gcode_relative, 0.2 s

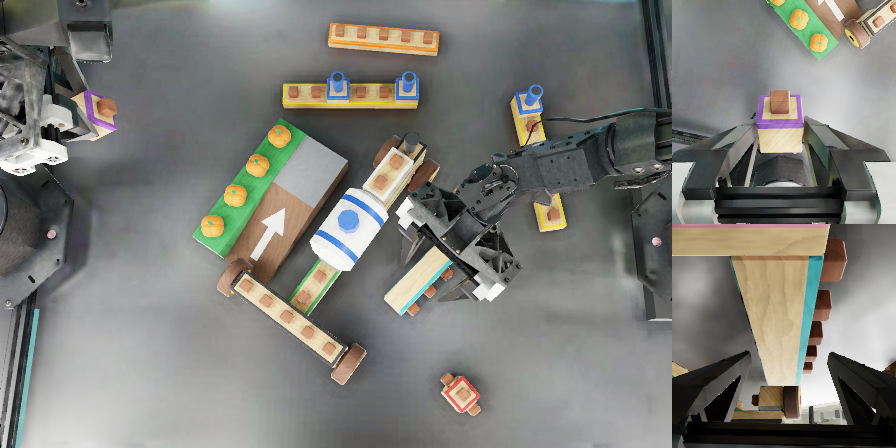R -42 -107 33, -37 34 -87, -69 -72 1, 60. L 58 239 289, 5 -20 -98, -97 -25 0, 30. Camera -167 -22 774, 25 5 -97, 3 -100 -4

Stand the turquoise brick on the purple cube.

T1 G91 G1 X-2.9 Y3.7 Z-9.2 A0.0 B0.0 C0.0 S61.0
T2 G91 G1 X0.0 Y0.0 Z0.0 A0.0 B0.0 C0.0 S0.0
